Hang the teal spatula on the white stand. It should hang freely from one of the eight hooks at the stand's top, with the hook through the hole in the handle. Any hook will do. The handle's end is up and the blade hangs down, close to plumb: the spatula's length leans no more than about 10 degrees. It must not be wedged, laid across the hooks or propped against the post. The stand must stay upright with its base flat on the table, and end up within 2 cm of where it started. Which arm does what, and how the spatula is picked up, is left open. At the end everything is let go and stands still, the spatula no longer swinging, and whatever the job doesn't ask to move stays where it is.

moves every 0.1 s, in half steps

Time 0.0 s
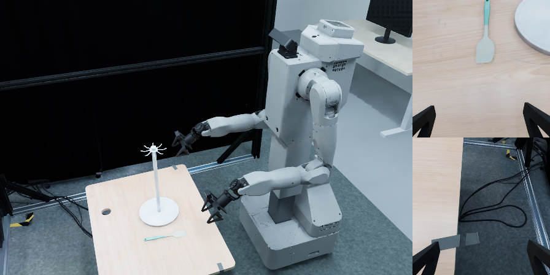C534 R455838711423562483468485594089e601808751 L502839576427562470472513595089e644808629 E500549

B505500499
R504504501 L505504498 B510500499
R504506501 L504504499 B515500499
R502504501 L503502499 B519500500
R502504501 B520500500
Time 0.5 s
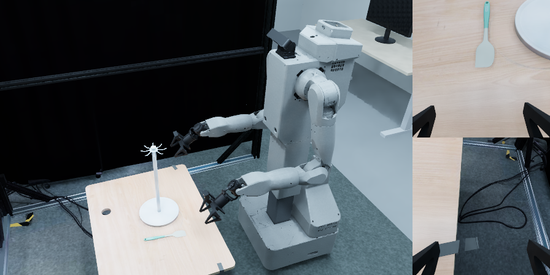C534 R452838710423562483468485594089e598808750 L499839575427562470472513595089e641808628 E500549

R504504501 B520500500
R502504501 B520500500
B520500500
B520500500
B520500500
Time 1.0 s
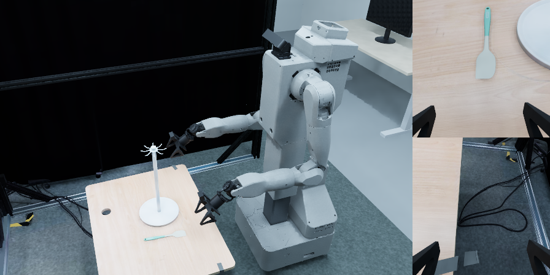C534 R446838708423562483468485594089e592808748 L493839573427562470472513595089e635808626 E500549

B520500500
B519500500
B519500500
B519500500
B520500500
